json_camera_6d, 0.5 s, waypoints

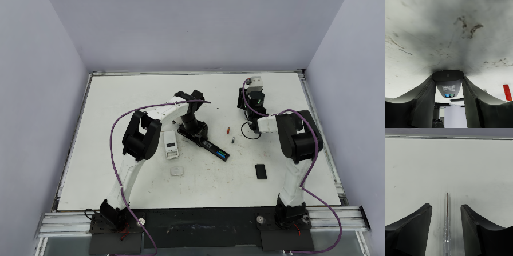R 250 -146 1118, -1 -66 75, 100 -2 0, 41. L 41 57 1065, 22 62 75, 61 -69 39, 40. Camera 950, -2 -52 -85
{"right": {"position": [0.250, -0.146, 1.118], "rotation": [-0.020, -0.748, -0.663, 1.000, -0.024, -0.003], "gripper": 0.041}, "left": {"position": [0.041, 0.057, 1.065], "rotation": [-0.762, -0.373, 0.529, 0.609, -0.690, 0.391], "gripper": 0.040}}

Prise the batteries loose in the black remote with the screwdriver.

{"right": {"position": [0.250, -0.147, 1.150], "rotation": [-0.022, -0.755, -0.655, 1.000, -0.026, -0.003], "gripper": 0.030}, "left": {"position": [0.035, 0.063, 1.073], "rotation": [-0.770, -0.383, 0.510, 0.611, -0.674, 0.415], "gripper": 0.025}}
